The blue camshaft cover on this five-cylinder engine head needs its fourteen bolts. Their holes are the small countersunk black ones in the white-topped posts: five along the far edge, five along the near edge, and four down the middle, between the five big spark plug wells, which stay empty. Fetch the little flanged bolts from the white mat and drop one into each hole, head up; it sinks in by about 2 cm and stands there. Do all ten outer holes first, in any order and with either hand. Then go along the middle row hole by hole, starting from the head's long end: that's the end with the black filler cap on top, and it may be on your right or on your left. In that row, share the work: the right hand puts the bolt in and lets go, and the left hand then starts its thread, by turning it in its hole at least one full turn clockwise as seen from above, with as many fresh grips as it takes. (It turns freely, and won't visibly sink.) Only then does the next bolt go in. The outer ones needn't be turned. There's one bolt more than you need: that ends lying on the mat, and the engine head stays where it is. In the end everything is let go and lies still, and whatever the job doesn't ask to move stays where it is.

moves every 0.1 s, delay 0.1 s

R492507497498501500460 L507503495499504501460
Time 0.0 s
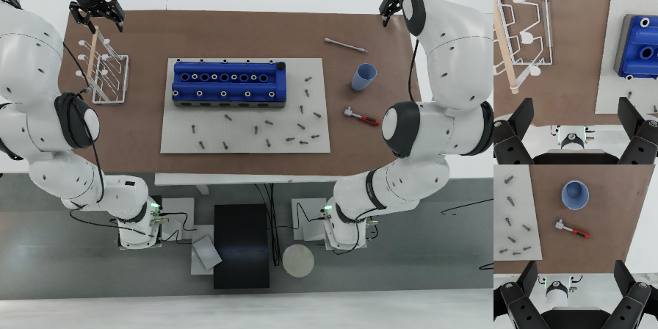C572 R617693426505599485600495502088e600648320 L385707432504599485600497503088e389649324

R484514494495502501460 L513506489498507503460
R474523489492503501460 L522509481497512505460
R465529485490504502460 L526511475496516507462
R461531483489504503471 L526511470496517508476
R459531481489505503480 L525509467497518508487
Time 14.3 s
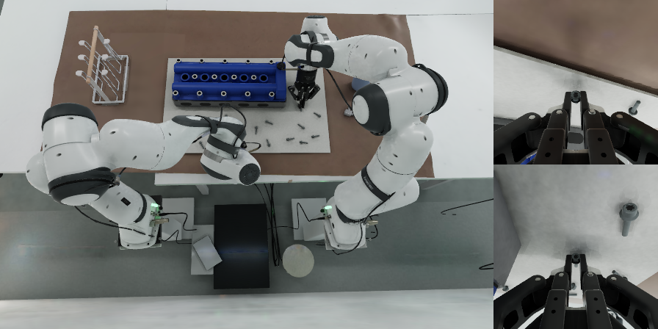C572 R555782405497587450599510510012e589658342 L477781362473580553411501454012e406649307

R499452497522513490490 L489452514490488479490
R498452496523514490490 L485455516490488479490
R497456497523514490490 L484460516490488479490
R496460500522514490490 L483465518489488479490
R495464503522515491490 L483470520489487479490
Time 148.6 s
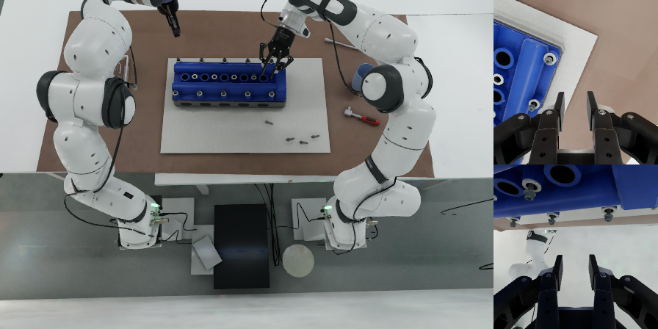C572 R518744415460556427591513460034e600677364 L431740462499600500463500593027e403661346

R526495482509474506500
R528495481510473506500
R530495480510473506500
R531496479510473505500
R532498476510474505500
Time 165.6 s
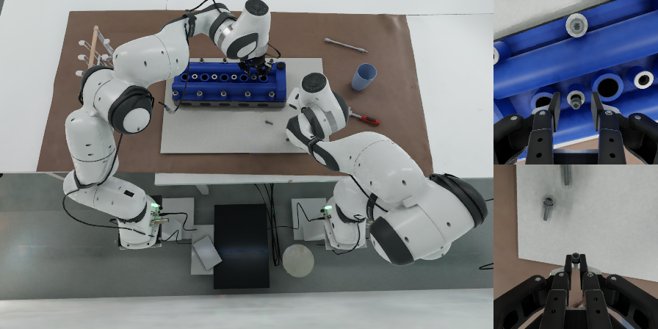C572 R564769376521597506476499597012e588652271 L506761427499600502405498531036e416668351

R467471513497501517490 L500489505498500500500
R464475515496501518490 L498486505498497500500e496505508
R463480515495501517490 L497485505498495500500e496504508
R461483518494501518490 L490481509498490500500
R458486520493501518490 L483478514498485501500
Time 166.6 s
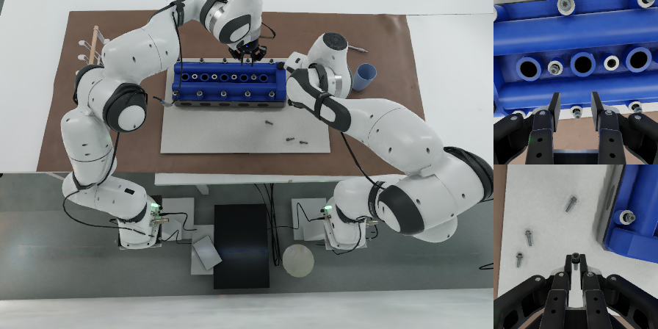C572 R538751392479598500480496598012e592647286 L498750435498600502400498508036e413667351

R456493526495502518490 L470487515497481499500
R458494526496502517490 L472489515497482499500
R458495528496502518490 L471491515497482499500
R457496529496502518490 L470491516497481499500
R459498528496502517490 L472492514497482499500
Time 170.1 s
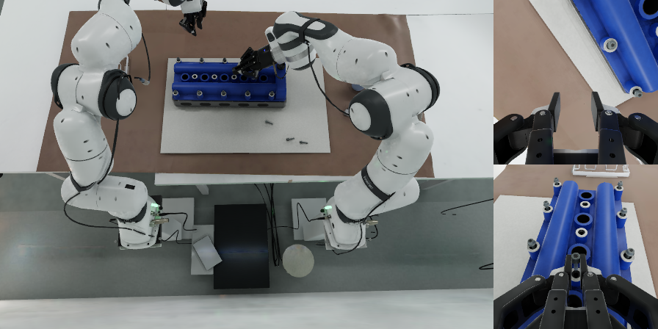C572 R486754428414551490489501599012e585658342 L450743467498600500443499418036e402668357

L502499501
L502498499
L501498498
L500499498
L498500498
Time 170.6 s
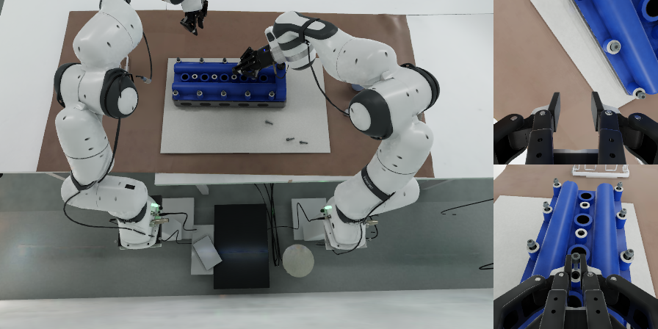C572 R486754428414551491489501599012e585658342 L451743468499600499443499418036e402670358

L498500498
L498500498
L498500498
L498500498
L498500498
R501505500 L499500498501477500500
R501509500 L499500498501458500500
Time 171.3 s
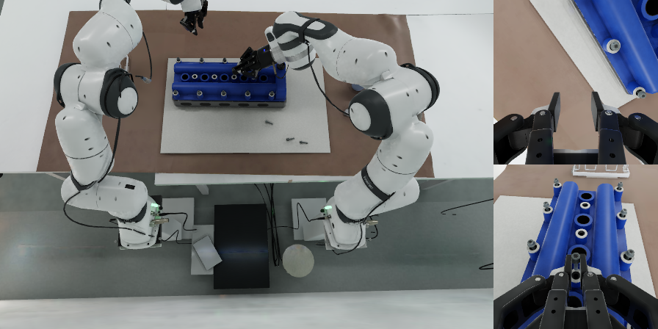C572 R485754428414551490489501599012e585659342 L451743468499600499444499417036e402670358

R501510500 L499500498501456501500
R501512500 L499499499502446501500
R501512501 L500498499502436501500
R501512501 L501497499503428502500
R501509501 L501497500503445502500
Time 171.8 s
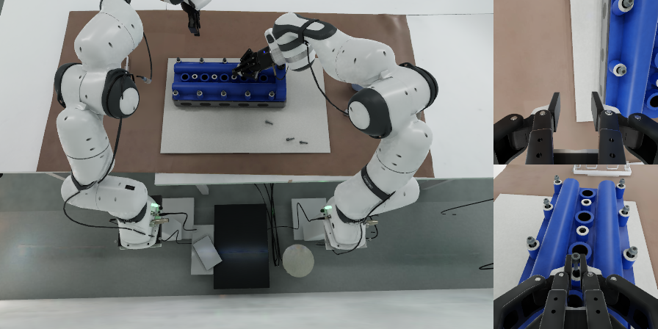C572 R485756428414550490489501599012e585659343 L450744467499600497505497400036e403670358

R501509502 L501497500503443501500
R501509502 L501498500503436501500
R501509502 L500498501503428501500
R501508502 L500498501503445501500
R501507502 L501497501503443501500
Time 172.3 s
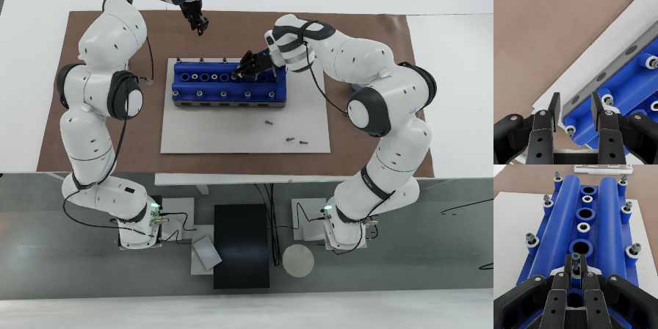C572 R485758427414550489489501599012e585660344 L450744467499600497575499433036e405670357

R501507503 L501497501503436501500
R501506503 L500497501503450501500
R501505502 L501497501503469501500
R500503501 L501497501503485501500
R500502501 L501497501503492501500
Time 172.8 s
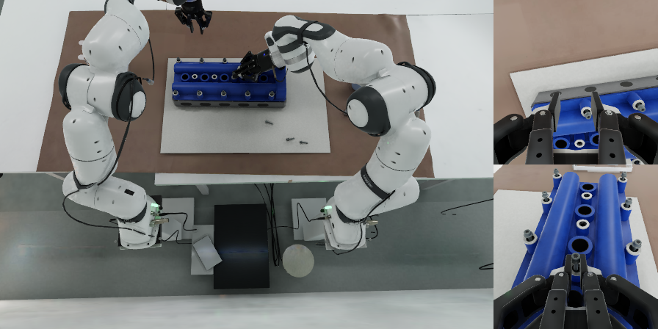C572 R486759428414550490489501599012e585660345 L450744466499600497599500484036e407670356

L501497501503494501500
L502497501503495501500
L502497499502497500500
L501498498
hold
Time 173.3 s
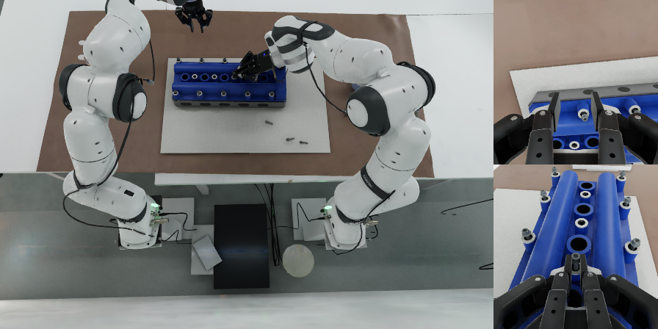C572 R486760428414551491489501599012e585660345 L451744467499600499599501490036e407669356

hold
hold
hold
hold
hold
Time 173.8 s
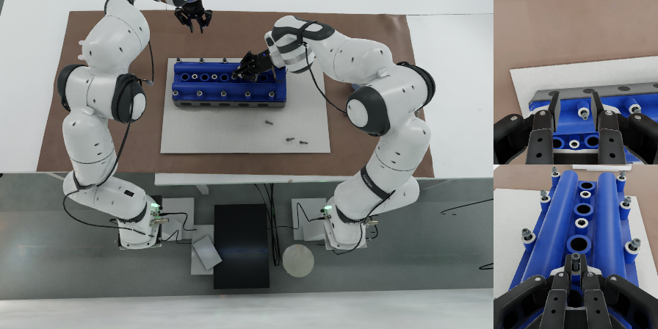C572 R486760428414551491489501599012e585660345 L450743466499600500600501491036e407668355

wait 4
R501500500500500500515 L501500501500479500500
R501500500500500500515 L501500501500457500500
R501499500500500500515 L500500501501440501500
R501499500500500500507 L500500501501433501500
R504491497500500496500 L501500501500431501500
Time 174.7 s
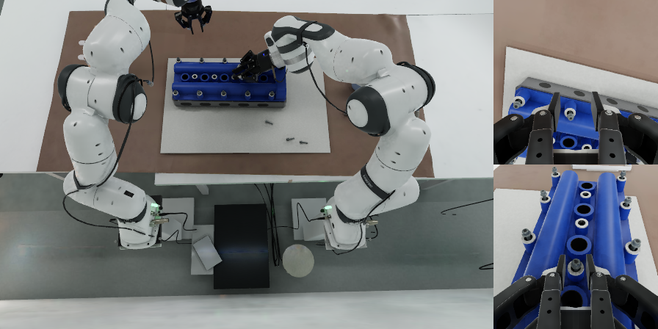C572 R485760428414551491489501599027e585660345 L450743466500600500594500533036e408668354

R507484494501501493500 L501500501500430501500
R518479485501502487500 L505500496500448501500
R528475474500502482500 L509500491499466501500
R529478470500502482500 L510500489499481501500
R535481463500503481500 L516501480499483501500
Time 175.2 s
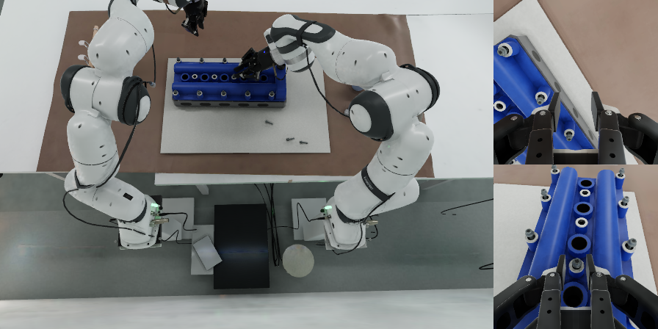C572 R488756427419558493491500600027e585657340 L453743466500600501550499587036e410668353

R540487460501503479500 L521501472499481501500
R538492464500503481500 L519501471499483501500
R540494463500503481500 L522501468499483501500
R542495462500504480500 L522501466500481501500
R538497467500504482500 L518502471500483501500
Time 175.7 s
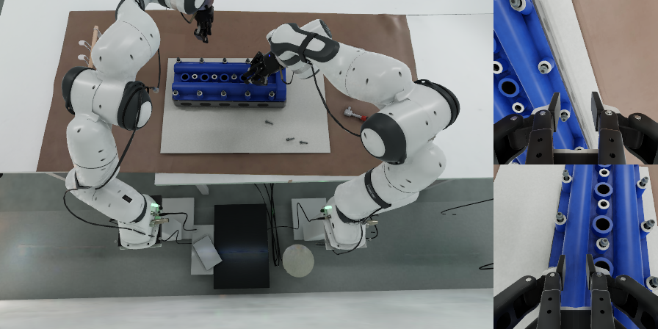C572 R497751417430571495493500600027e587650325 L461744459499600500532500595036e412666350

R539497465501504481500 L519503470500482501500
R541497463501504480500 L521504468500481501500
R536498467501504482500 L517504473501483501500
R539498465502505482500 L520506471501483501500
R542499464502505481500 L521508469501481501500
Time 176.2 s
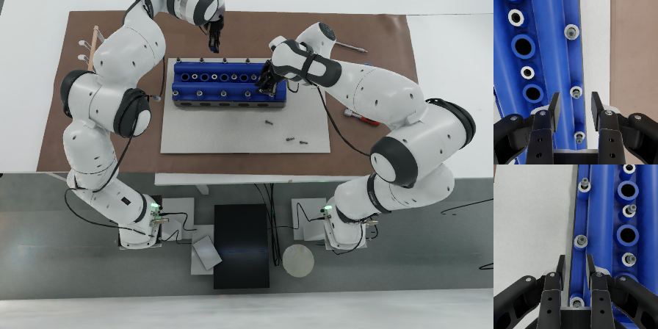C572 R509751406447585497495501600027e590647310 L471746447499600499507501600036e414663344

R540500469502505482500 L517507473501483501500
R542501467502505481500 L518510472501482501500
R545502465502505480500 L519513471501481501500
R541502469502504482500 L516512475501484501500
R544502467502505481500 L515515477501484501500
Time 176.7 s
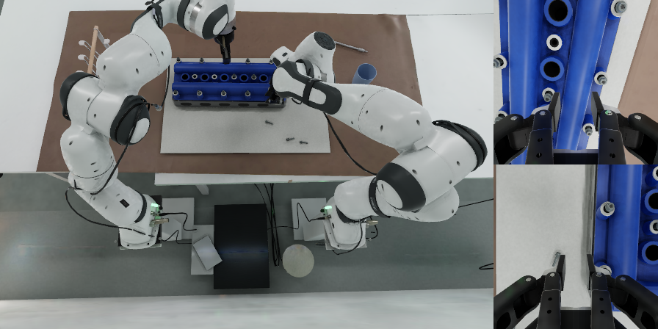C572 R519753396464593500498499600027e591646297 L480750437500600499483501599036e415661340

R547503465502505479500 L514517479501483501500
R543502469502505481500 L510515483501485501500
R544504468502505480500 L507516486501487501500
R547505467503506479500 L505516488501487501500
R543505472503506481500 L503513491501489501500
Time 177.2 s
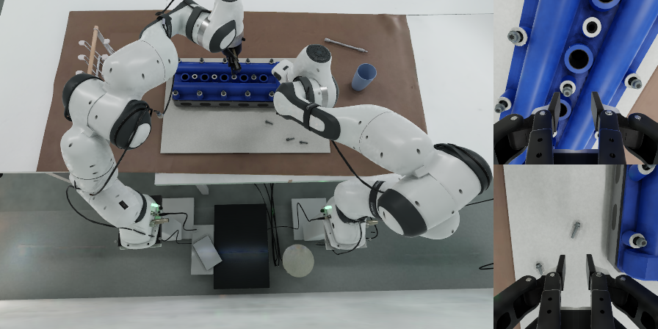C572 R529756385482598501500499600027e591648284 L485756431499600499464500593036e416660338

R545507471503506480500e503512458 L502512494501491501500
R547509470504506479500e502513459 L501510496501493501500
R543508474504505481500 L501508498501495501500
R541511474504505480500 L500507499501497501500
R542514473505505479500 L501506499
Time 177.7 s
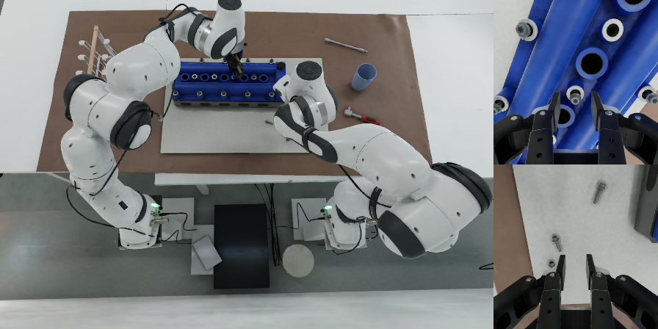C572 R540762375501600502503498600027e590650275 L486761429499600500454500589036e417660338

R538512477505505481500 L501505500
R538516480505505480500 L501504500500500501491
R538518483506505478500 L501504500500500501491e508501496
R532512489505505482500 L501503501500500500491e509502496
R527512493505505483500 L502503501
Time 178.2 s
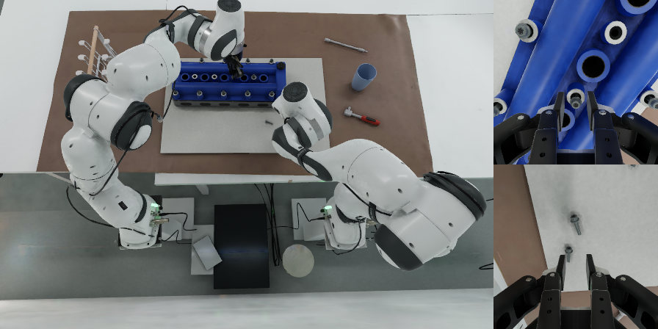C572 R549771366521598503505496600027e588652271 L486762428499600499453500588027e417660337

R523513496505504484500 L503503500
R519508499504504487500 L503503501
R515509500503503488500 L502503502
R512509502503503490500 L502503502
R510508504503503492500 L501502502
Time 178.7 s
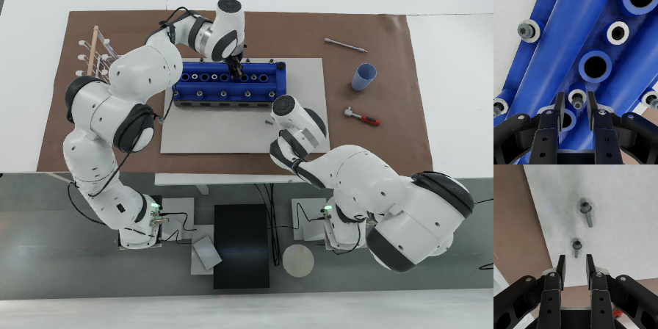C572 R554777363534594505506492600027e584653271 L486762428499600500453500588027e418660336

R507506505503502494500 L502502502
R505503506503502496500 L502501502
R505501507503501496500 L502500502
R505499507503501496500 L501499502e506501497
R505498507504501496500 L501498502e506501496
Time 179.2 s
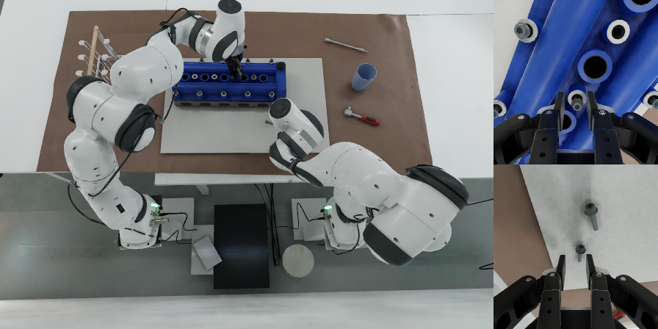C572 R555780363536593504507493600027e582652274 L486763428499600499454500589027e419660336

R504497507504501496500 L501498501
R504497507504501497500
R504499507504501497500
R505502507504501497500
R504505505503501497500 L498500500
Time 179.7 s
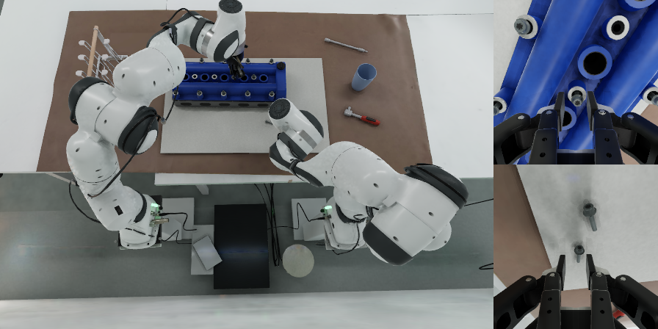C572 R555780363537593505507492599027e582652274 L487762429499600500454500589027e420661335

R504507504502501497500
R504507503502501497500
R504505503502501498500
R504503504
R504502504502501498500 Le505500496
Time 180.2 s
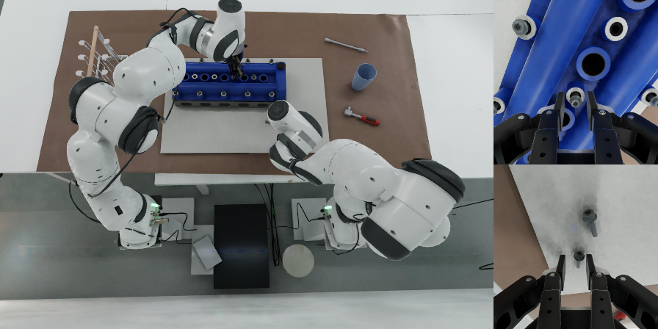C572 R555783363538593505508492599027e581651277 L486763429499600500453500589027e420661335

R505502504502501498500 Le506501495
R505502504502500497500
R505502504503500497500
R504502504503500498500
R504501503503501498500 L499501501
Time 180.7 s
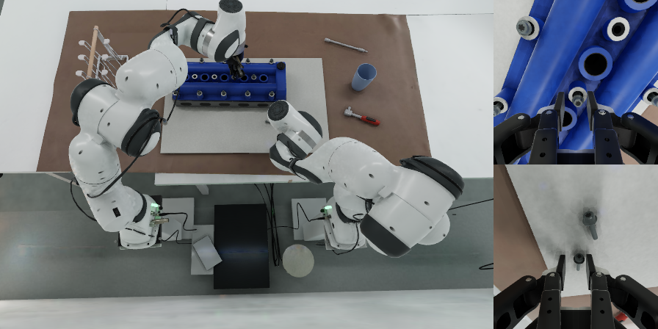C572 R555784364538592504508492599027e580651278 L487762428499600500454500589027e422661334

R505500503502501498500 L498501502
R505500503502501498500 L499500501
R505500503502500498500
R505500503502500498500
R504500503
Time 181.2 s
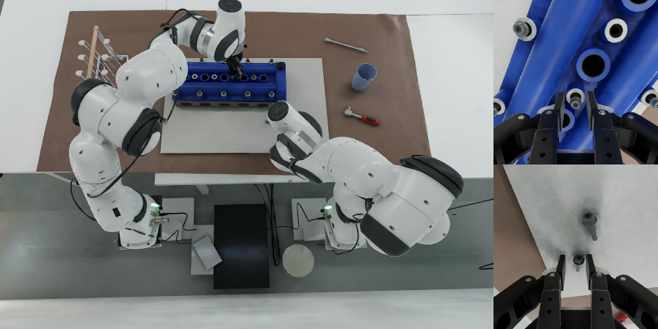C572 R555784364538592505508491599027e580651279 L486763429499600500453500589027e422661334

R503500502
hold
hold
hold
hold
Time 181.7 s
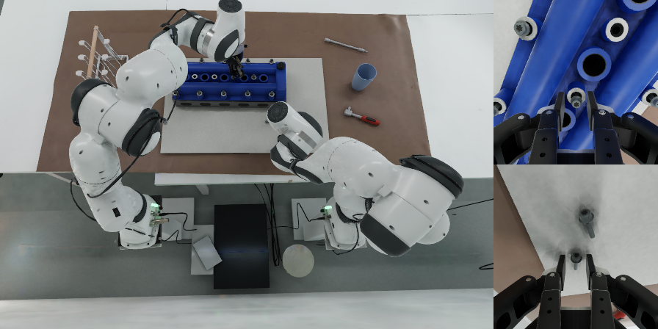C572 R556784364539592506508490599027e580651279 L486762429499600500454500589027e422661334

R500500500500500500473 L500500500501500500473
R500500500500500500473 L500500500501500500473
R500500500500500500474 L500500500501500500474
R500500500500500500488 L500500500500500500488
R500500500500500500488 L500500500500500500488
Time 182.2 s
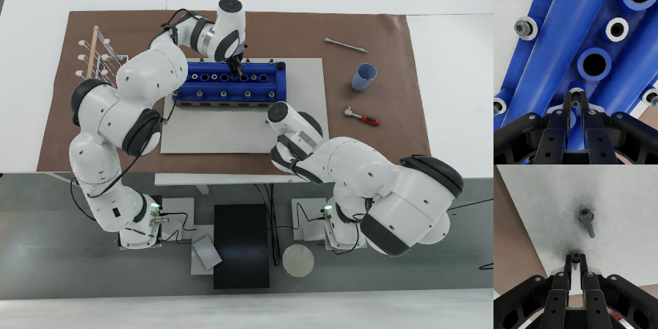C572 R556784364539592506508490599012e580651279 L486762429499600500454500589012e422661334

R500500500500500500488 L500500500500500500488
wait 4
L500500500500512500490
L500500500500524500490
R500499500 L499500500500545500490
R500498500 L500500500500561500490
R500494500 L500500501500571500490
R500490500 L500500500501576501490
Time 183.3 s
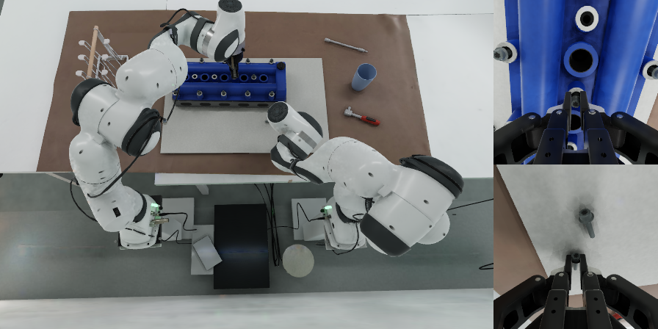C572 R556784364539592506508490599012e580651279 L486762428500600499499501600012e422661335

R500487500 L500500500501576501490
R499487499 L500500500501556501490
R499485499 L500500500501556500490
R499486498 L500500500501562500490
R499486498 L500500500501572500490
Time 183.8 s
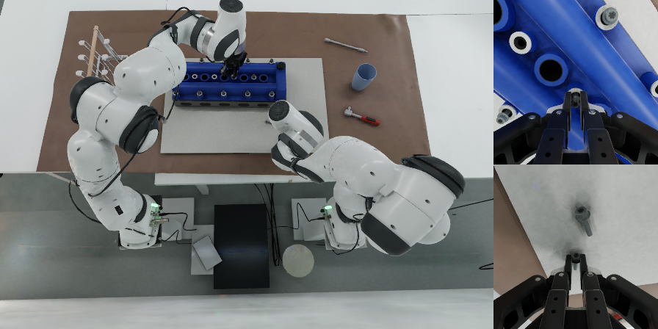C572 R556784365538592506509490599012e581651279 L486762428499600498575502566012e420661336

R499486498 L500500500501574499490
R499486498 L501500500502555499490
R500486499 L501500499502557499490
R500486499 L501500499502563499490
R499488499 L501500499502570499490
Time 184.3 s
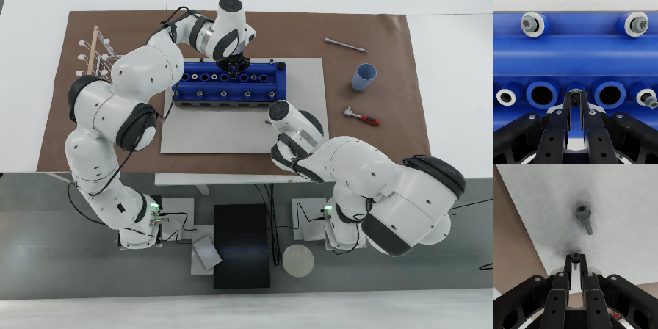C572 R556783365539592506509490599012e581651278 L486762429499600497599501490012e419661337

R499492499 L501500499502554499490
R499496498 L501500499503556499490
R499500498 L501500499503563499490
R500502498 L500500499503569499490
R500503498 L500500499503553499490
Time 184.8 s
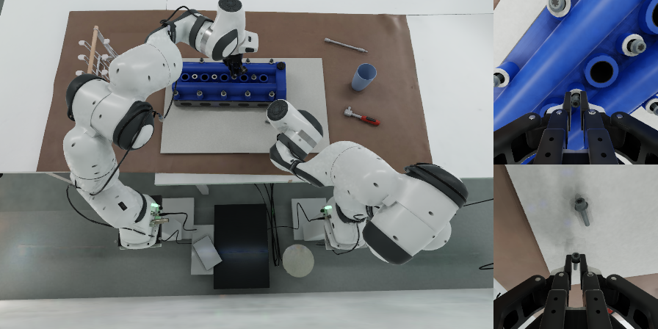C572 R556779365540591507507489599012e582652274 L486762429498600497561499421012e418661338

R500504499 L500500499503556499490
R501503499 L500500499503561499490
R501503499 L500500499503549499490
R501503500 L500500499502554499490
R501503500 L500500499502562499490
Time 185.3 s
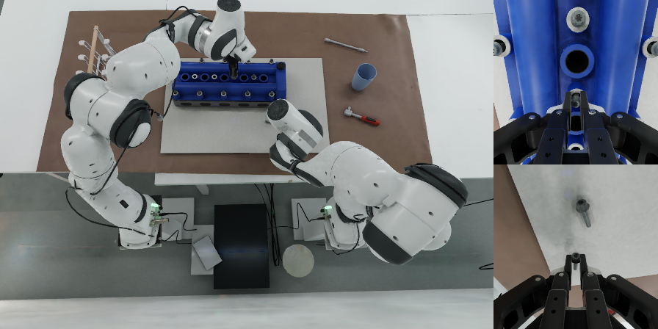C572 R556779364539592507507489599012e582652274 L486762429499600497494497400012e416661339

R501503500 L500500499502569499490
R501503500 L500500499502554500490
R500502500 L500500498502557500490
R499502501 L500500498502563500490
R498502501 L500500499502570500490
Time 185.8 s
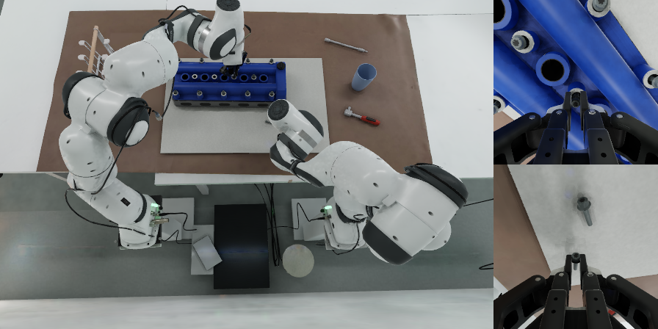C572 R556780364540592506508490599012e582652274 L486762429499600498432498426012e415661340

R498501501 L499500499502554500490e490498504
R498501501 L499500499502556500490e490499505
R498501501 L499500499502551500490
R498501501 L499500500501548500490
R498500501 L499501500502532501490
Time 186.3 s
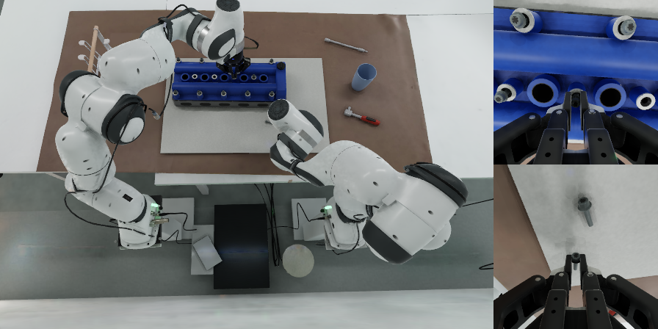C572 R556780364540592506508490599012e582652275 L486762429500600498400500501012e413660341

L499501500502518501490
L499498500502508502525
L499495500502504502525
L499494500501503501525
L498495500502479502516
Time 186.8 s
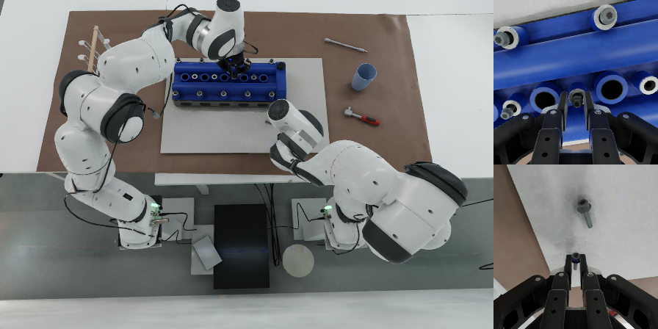C572 R556780364539592506508490599012e582652275 L487762429500600498402500521027e412661342

L497495501502454502500
L497495501502437502500
L497495501502448502500
L498494500502444501500
L499494500502437501500
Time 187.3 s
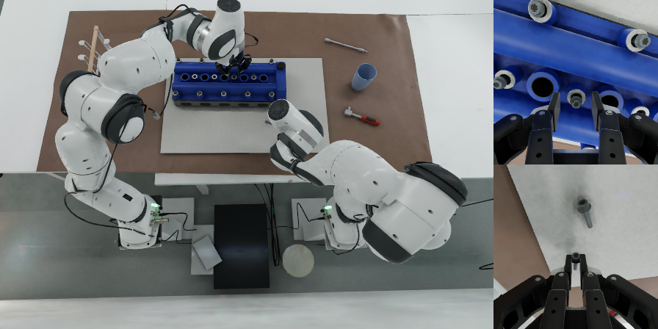C572 R556780364539592506508490599012e582652275 L486763429499600498405498468037e413661341

L500493499502430500500
L501493499502446499500
L502492499503443499500
L501492498503439499500
L500492498502450499500
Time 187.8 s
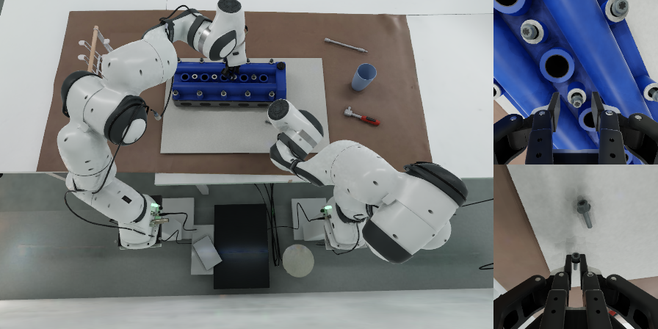C572 R556780364539592506508490599012e582652275 L486763429498600499454498411037e414661341

L500492497502445499500
L500492497502439499500
L499492497502450499500
L500495496502469499490
L500498496501485499490
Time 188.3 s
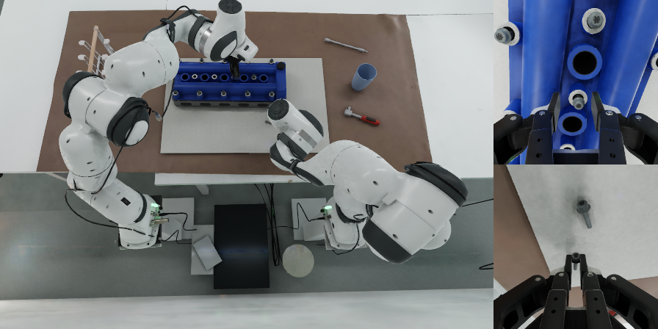C572 R556780364539592506508490599012e582652275 L486763429498600499516499401037e415661340

L499498496501492499490
L499498497501495499500
L499498497501496499500
L499497496501497499500
L500497496501497499500
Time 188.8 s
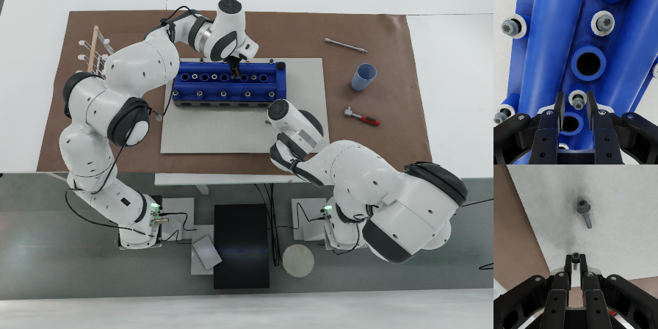C572 R556780364539592506508490599012e582652275 L486763429498600498526499403027e415661340

L500497496501497499500
L499497496
L498497496
L498496497
L498496497
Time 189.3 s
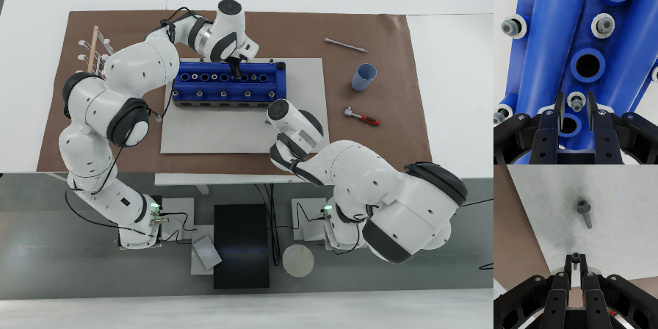C572 R556780364539592506508490599012e582652275 L486763429499600499528499404027e415660339

L499497499
L499499499
hold
L501502501
L501502501
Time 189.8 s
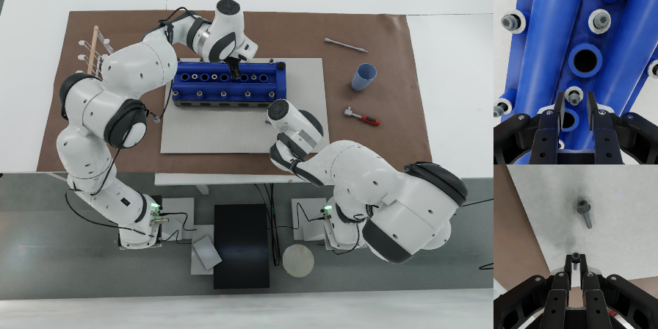C572 R556780364539592506508490599012e582652275 L485762428499600499529500404027e414659338

L501501501
L501501501
L501501501
L501501501
L501501502
L501501502
L501501501500500500473
L501501501500500500473
L501501501500500500474
L501501501500500500488
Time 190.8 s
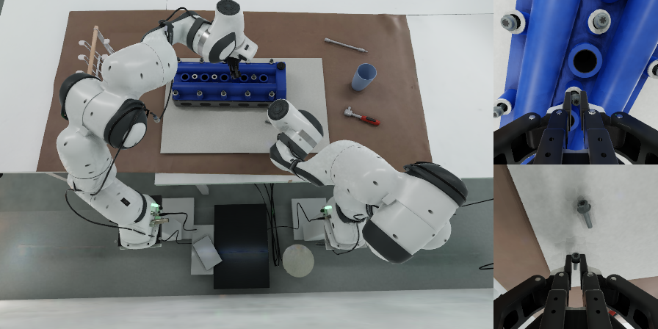C572 R556780364539592506508490599012e582652275 L485762428499600499529500404012e414659338

L501501501500500500488
L501501501500500500488
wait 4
L501501501500512500490
L501501501500524500490
L501501501500547500490
L501501501500561500490
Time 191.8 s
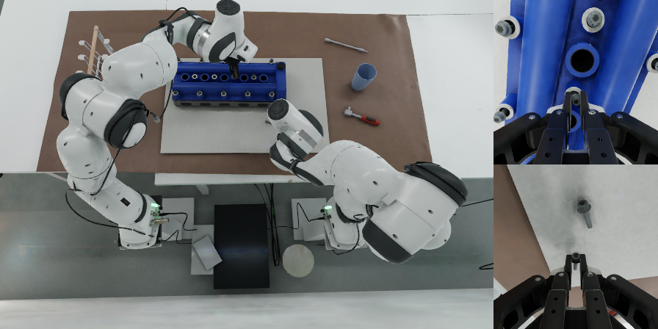C572 R556780364539592506508490599012e582652275 L485762428499600499516500401012e414659338

L501501501500550500490
L501501501499556500490
L501501501499564500490
L502501501500572500490
L502501500500556501490
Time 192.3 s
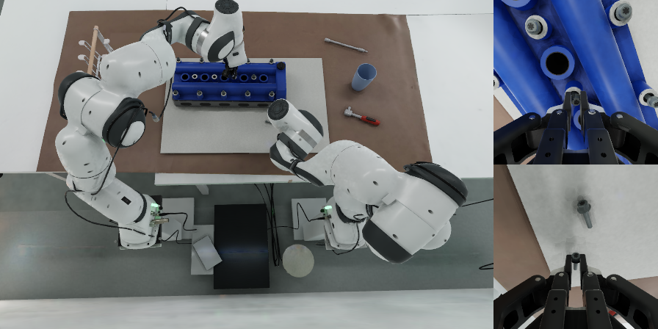C572 R556780364539592506508490599012e582652275 L485762429499600499455499411012e413659339

L502501500500559501490
R499490501500500503490 L502501500500566501490
R497480502500499506490 L502501499499573501490
R497481502500499506490 L502501499499557502490
R490472504499497511490 L502501498499544502490
